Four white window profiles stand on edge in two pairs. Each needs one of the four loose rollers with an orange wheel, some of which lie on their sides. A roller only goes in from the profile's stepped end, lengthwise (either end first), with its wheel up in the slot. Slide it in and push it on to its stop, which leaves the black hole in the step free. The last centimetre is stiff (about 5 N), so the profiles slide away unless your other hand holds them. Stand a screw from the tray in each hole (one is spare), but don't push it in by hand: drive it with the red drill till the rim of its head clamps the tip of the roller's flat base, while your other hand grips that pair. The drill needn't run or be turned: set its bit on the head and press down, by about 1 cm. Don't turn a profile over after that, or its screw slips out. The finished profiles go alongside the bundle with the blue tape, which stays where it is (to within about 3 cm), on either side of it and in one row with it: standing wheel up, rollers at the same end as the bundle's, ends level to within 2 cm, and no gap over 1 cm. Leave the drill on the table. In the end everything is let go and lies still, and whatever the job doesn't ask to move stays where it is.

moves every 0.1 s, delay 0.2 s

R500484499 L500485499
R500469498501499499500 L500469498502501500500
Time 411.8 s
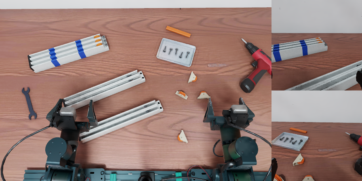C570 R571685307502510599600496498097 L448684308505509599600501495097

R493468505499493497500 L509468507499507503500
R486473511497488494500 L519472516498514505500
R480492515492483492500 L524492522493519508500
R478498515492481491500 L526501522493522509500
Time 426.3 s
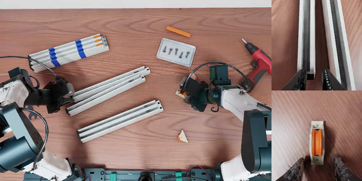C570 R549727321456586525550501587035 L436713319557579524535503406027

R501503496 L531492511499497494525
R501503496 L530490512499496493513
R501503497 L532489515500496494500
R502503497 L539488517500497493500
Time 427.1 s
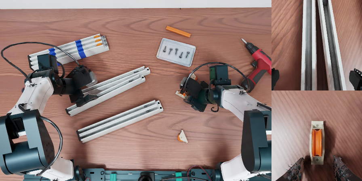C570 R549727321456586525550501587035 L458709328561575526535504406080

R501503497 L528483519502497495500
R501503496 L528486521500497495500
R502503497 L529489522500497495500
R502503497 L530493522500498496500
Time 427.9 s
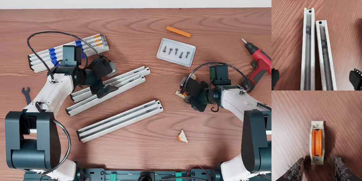C570 R549727321456586525550501587035 L477705335566570527536503407080

R501503497 L507516507497499499500
R502503497 L506515505497499500500
R502503496 L503514503496499500500
R501503497 L501515502497499500500
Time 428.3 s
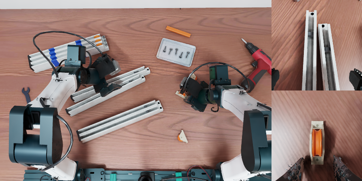C570 R549727321456586525550501587035 L480707337566570527537502407080

R501503496 L499516502
R501503496 L499518501
R502503496 L499520500496500500500
R502503496 L499517500497500500500
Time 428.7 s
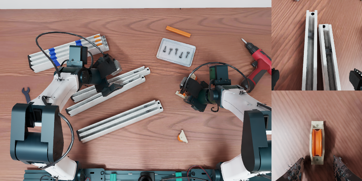C570 R549727321456586525550501587035 L480709338566570528537502407080

R501503497 L499513500
R501503496 L499511500
R501503496 L500510501
R501503497 L500509501
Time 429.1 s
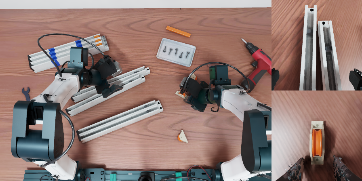C570 R549727321456586525550501587035 L480711337566570527537501407080

R502503496 L500510501
R502503497 L500510501
R501503496 L499510500
R501503496 L499510500
R501503497 L500510500
R502503497 L500509501
R502503497 L500509501
R501503496 L500509501
R501503496 L500509501
R501503496 L500509501
R501503496 L500507501
R501503497 L500503501
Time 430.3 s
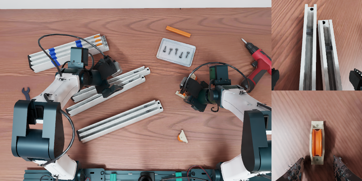C570 R549727321456586525550501587035 L480712337566570526537500407080

R502503497
R502503496
R502503496
R502504495 L500485504502500500500
R502505493498500498500 L501470507505500500500
R502505492498500498500 L501460510507500499500
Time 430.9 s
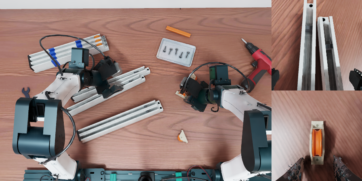C570 R549727321456586525550501587035 L480713337566571525537499407080

R501504494 L510462507506497500500
R501502496499501499500 L519471502503494500500
R501502496 L518489498500494500500
R501502496 L509503498499493500500
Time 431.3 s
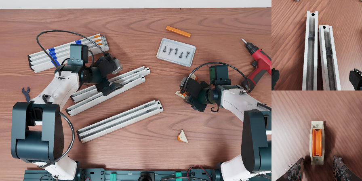C570 R549727321456586525550501587035 L482707338566570527538500407080

R501502496 L501512496497494501500
R501502496 L499512496497495502500
R501502496 L500511497498497501500
R501502496 L500512497498497501500
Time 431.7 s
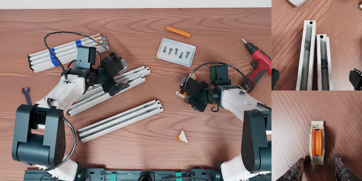C570 R549727321456586525550501587035 L486708338565570530542500409080

R501502496 L499513496497498501500
R501502496 L499513496497499502500
R501502496 L498513497
R501502496 L498512497
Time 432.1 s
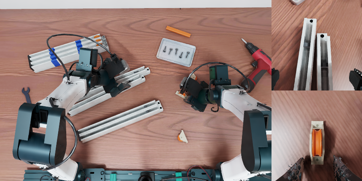C570 R549727321456586525550501587035 L487710338565570531543500410080

R501502496 L498510496
R501502496 L498507496
R500502496 L499505497
R500501496 L499504497
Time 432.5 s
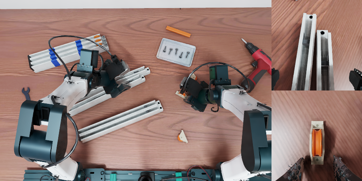C570 R549727321456586525550501587035 L487712338564570530543499410080

R500501496 L499504497
R500501496 L499504497
R500501496 L499504497
R500501496 L499504497
R500501496 L498503498
R500501496 L499502499
R500501496
R500502496
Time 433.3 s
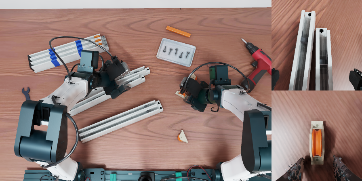C570 R549727321456586525550501586035 L486713338564571530543499410080

R500502496
R500501496
R500501496
R500501496
R500501496
R500501496
R500502496
R500501498 L496501499
R499500500500500500500 L492502498
R500499498500501499500 L489502497501501500500
R500499495499502498500 L488501497501502500500
R500499495499502498500 L485500497502503499500
R500499496 L485499496502503499500
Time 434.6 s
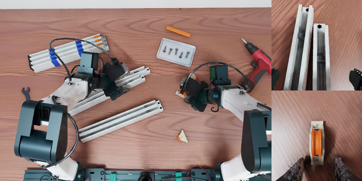C570 R549727321456586525551501586035 L485715336563572529544498410080

R500499497 L486499495502504499500
R501499497 L487499495502504499500
R501499497 L487498495502504498500
R501499497 L487498495502504498500
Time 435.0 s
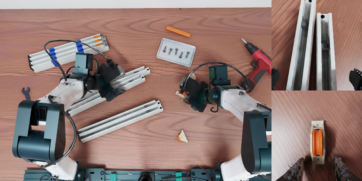C570 R549727321456587525552501586035 L481716335563572529543499410080

R501499497 L491501496502503498500
R500499497 L495503497502503498500
R500499498 L498505498501503498500
L498506500
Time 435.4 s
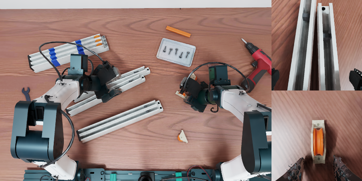C570 R549727320457587525552502585035 L478717334563572528541499409080

L497506501
L497506500
L497504500
L498501500
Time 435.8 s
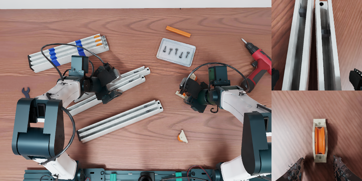C570 R549727320457587524552501585035 L478720334564572527540499408080

L498499501
L498498501
L498498500
L498498500
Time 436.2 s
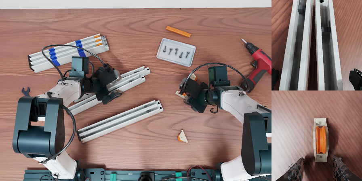C570 R549727320458587524552501585035 L478721334564572527540499408080

L498498501
L498498501
L498498501
L498497501
L498497501
L498498501
L498497501
L498498501
R500499500501500500465 L498497501502501498460
R500499501501500500465 L498497501502501498460
R499499500500500500488 L498498500501501499460
R499499501500500501488 L497498500501500499460
R499499501500500501488 L497498500501500499460
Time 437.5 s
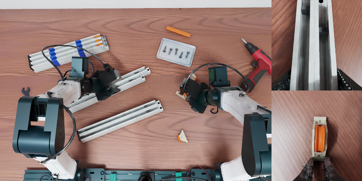C570 R549728320459588525552501585013 L478721334564571528540500408043

L497498500501500499460
R499485506502499501490 L497498500
R498470510505498501490 L497498500
R498464516507498501490 L497498500
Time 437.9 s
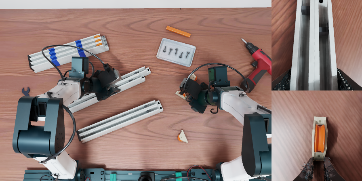C570 R549727319459588524553501585013 L478721334564571528540500408042

R490459533510490501490 L498498500
R482457543510482502490 L498498500
R476465548510475502490 L498498500
R473477546508471503490 L498498500
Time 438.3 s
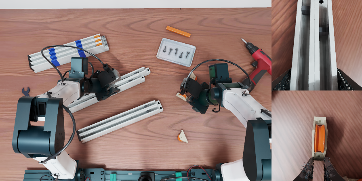C570 R549722318459590518550505586013 L478721334565571528540499408042

R471482543507469504490 L500499500500502500490
R471481543509468506490 L501501499500504501490
R470479544511468507490 L501500500500506501490
R470480543511468507490 L501500501501508501490
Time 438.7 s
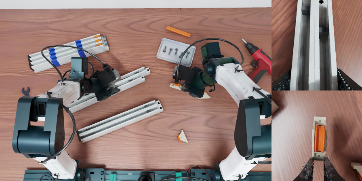C570 R543717328457590505527507596013 L478721334565571528540499408042

R468484542510469507490 L501499503502509500490
R470488540509471507490 L502499503503510500490
R475490533509477507490 L503499503502509500490
R478494529508481508490 L504499503502508500490
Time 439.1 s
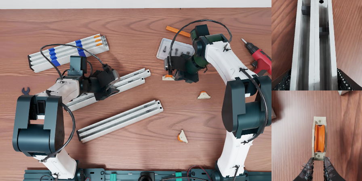C570 R536715338456590492499508600013 L477721333566571524535499406042

R480495525507485507490 L504499503503507500490
R481497523507488507490 L504499503503507500490
R482497520506490507490 L504500503502507500490
R485496517505492507490 L504500503502506500490
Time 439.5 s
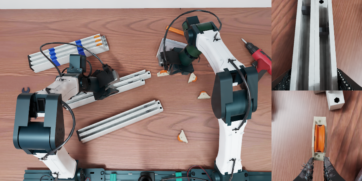C570 R531715344457589486481507598013 L477721333567571521531499405042

R487497515505494507490 L504500503502505500490
R488499513505496507490 L504500503502505500490
R488500511505497507490 L504500503502505500490
R487502511505497506490 L504500503502504500490
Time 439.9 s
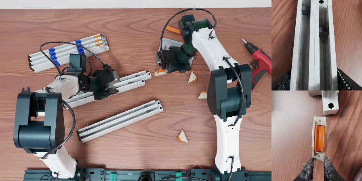C570 R529717345458589484476506597013 L477721333568571520529499404042

R488501509504497506490 L504500503502504500490
R490501507503498506490 L504500503502504500490
R492501507502498506490 L504500503502504500490
R493501507502498506490 L504500503502504500490
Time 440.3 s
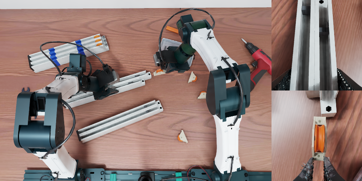C570 R528717346457589485475504597013 L477721333568571520529499404042

R493500507502498506490 L504500503502504500490
R493500507502498506490 L503500503502504500490
R493499507502498506490 L503500502502503500490
R493499507502498506490 L502500502
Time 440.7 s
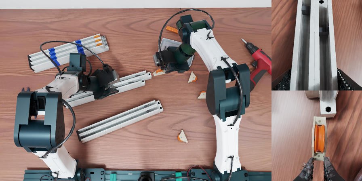C570 R528718346457589485475504597013 L477721333568571519528500404042

R493499508502498506490 L502500501
R492499508503498506490 L501500501
R492499509503498506490
R493498508503498506490 L502500501
R493498508503498506490 L502500501
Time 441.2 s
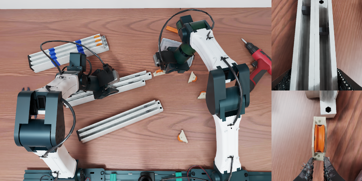C570 R528718346457589484475505597013 L477721333568571519527500404042

R493498507502498506490 L502500501
R493498507502498506490
R493498508503498506490
R492498509503498506490
R493498508503498506490
R493498508503498506490
R490499507502497506490
R487499506501496506490
R484499509502495507490
R482497512503494508490
R482495516505494509490
R482494517505494510490
R484496514505495509490
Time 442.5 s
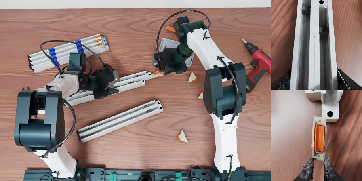C570 R526720346458589481472507596013 L477721334568571519526501404042

R487497512505496508490
R489498511504497508490
R490499510504498507490
R488499510504498507490
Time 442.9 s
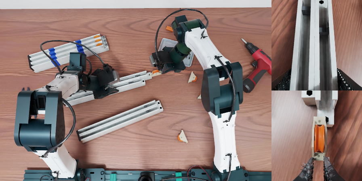C570 R524720347456588480469506595013 L477721334568570519526501403042

R486498509504498507490
R485498507503498507490
R484498506503498507490
R484499506503499506490
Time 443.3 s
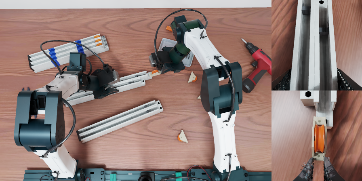C570 R523721347456588480468505595013 L477721334568570519526501403042

R485499505502499506490
R488498505501500506490
R489498505501500506490
R489497505501500506490
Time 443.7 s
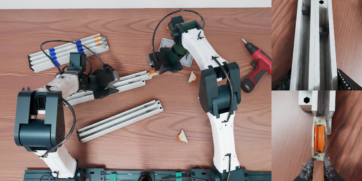C570 R521721347456588481467504594013 L477721334568570519526501403042

R489497505501500506490
R489498505501500506490
R489498505501499506490
R489497505502499506490
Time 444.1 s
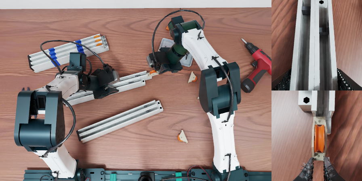C570 R521721347456588481468504595013 L477721334568570519526502403042

R489497505502499506490
R489497505502499506490
R489497505502499506490
R489497505502499506490
R489497505502499506490
R489497505501499506490
R490497504501499506490
R490497504501499506490
R490497503501499506490
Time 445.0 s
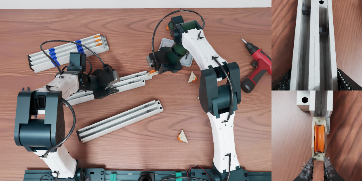C570 R521721347456588482468503595013 L477721334568570519526502403042

R490497503501499506490
R490497503500499506490
R494499503500500504490
R498499505
R499499505
R500499505
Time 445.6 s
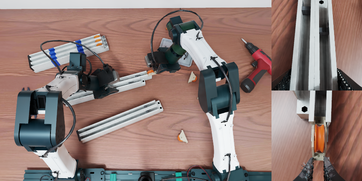C570 R519720347453586481467502594013 L477721334568570519526502403042

R500499505
R500500505
R500500505
R500500505
R500500505
R500500505
R500500505
R496502502501501499490
R493504498501502497490
R490504495500502496490
R488501495500502497490
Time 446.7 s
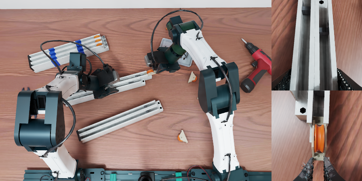C570 R518721347452586482467502594013 L477721334568570519526502403042

R485500494501501497490
R481500493
R478500492
R476501491
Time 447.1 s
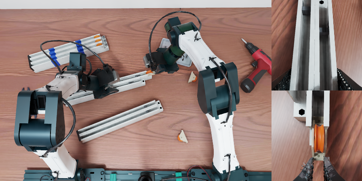C570 R517721347454587483469502595013 L477721334568570519526501403042

R474501490
R472501489 L502500499
R470501488499498502490 L502500499
R468501487499497502490 L502500499
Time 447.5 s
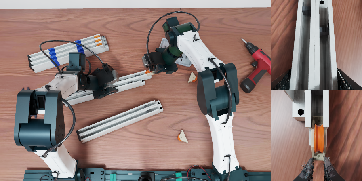C570 R517721347456588485471502596013 L477721334568570520527501404042

R469501486499497503490 L503500498
R479501489498498502490 L503500498
R491501492497500502490 L504500498
R491501492497499502490 L504500498
